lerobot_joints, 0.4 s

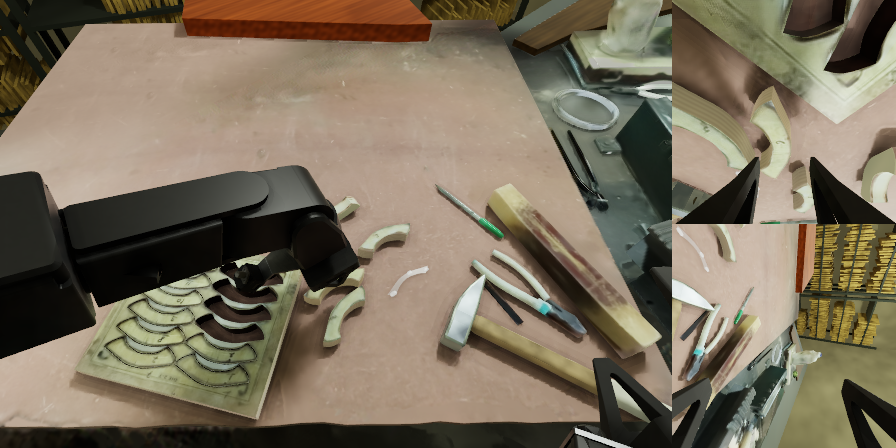R joints -66 66 46 -142 -33 25 81, 368 -235 231, 94 3 -34, 34 1 94, 99. L joints 94 -15 -107 75 -83 5 62, 522 -4 43, 10 -20 -97, 90 44 0, 39. Camera 275 -7 500, 58 -1 -81, -1 -100 0
{"right_j1.pos": -65.6, "right_j2.pos": 66.1, "right_j3.pos": 46.0, "right_j4.pos": -141.9, "right_j5.pos": -32.6, "right_j6.pos": 25.2, "right_j7.pos": 81.0, "right_grip.pos": 99, "left_j1.pos": 94.4, "left_j2.pos": -14.7, "left_j3.pos": -107.4, "left_j4.pos": 75.0, "left_j5.pos": -82.8, "left_j6.pos": 5.4, "left_j7.pos": 62.3, "left_grip.pos": 39}

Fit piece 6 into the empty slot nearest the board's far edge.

{"right_j1.pos": -65.6, "right_j2.pos": 66.6, "right_j3.pos": 45.8, "right_j4.pos": -141.7, "right_j5.pos": -32.8, "right_j6.pos": 25.4, "right_j7.pos": 80.5, "right_grip.pos": 99, "left_j1.pos": 92.6, "left_j2.pos": -14.3, "left_j3.pos": -108.2, "left_j4.pos": 74.8, "left_j5.pos": -83.9, "left_j6.pos": 5.0, "left_j7.pos": 60.9, "left_grip.pos": 38}
